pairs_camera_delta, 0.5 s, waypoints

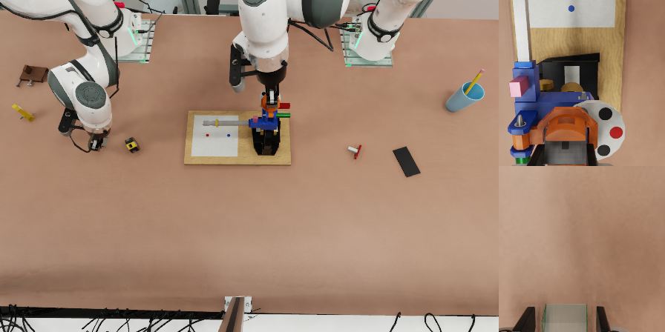R -551 -98 996, -42 24 87, 11 -94 31, 54. L 70 -194 771, 14 30 94, 3 -95 30, 38. Camera 936, 0 -32 -95

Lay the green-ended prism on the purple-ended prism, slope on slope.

R: position x=+0 y=+0 z=+0 grip=-54 | L: position x=+0 y=-1 z=+1 rotation rx=+0.1 ry=-0.7 rz=+0.5 grip=+15
